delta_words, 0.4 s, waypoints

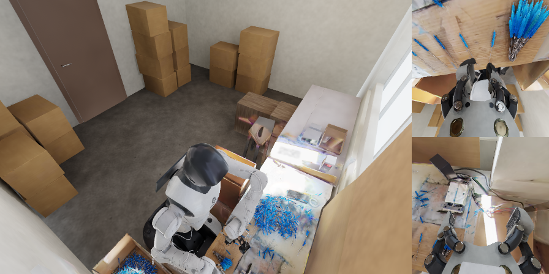R 171 1345 180, 73 57 -38, -46 0 -89, 120. L 160 1454 492, -3 100 2, -73 0 -68, 22. Camera 1540, 0 69 72, 100 0 0

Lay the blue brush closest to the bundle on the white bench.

L left 29 down 25 near 12 tipaway 0 open 1
